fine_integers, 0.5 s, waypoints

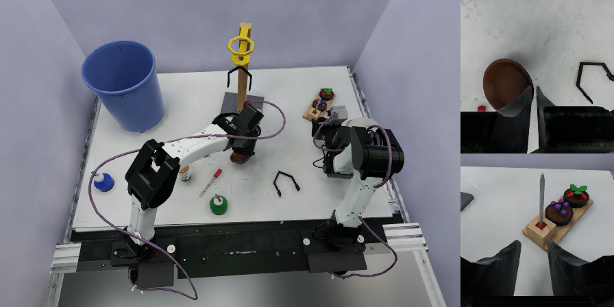R 439 -333 74, 99 8 -9, 8 -100 -1, 36. L 306 -57 87, 36 -37 -86, -41 -89 21, 4. Camera -158 35 957, 47 -2 -88, -5 -100 0
43868,-33253,7425,-22747,-854,-20721,3587,30636,-5685,8707,27124,-5247,6301,441

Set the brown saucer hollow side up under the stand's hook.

44215,-33933,6999,-22894,-797,-20806,3511,37881,-8114,6224,28531,-8628,10404,0
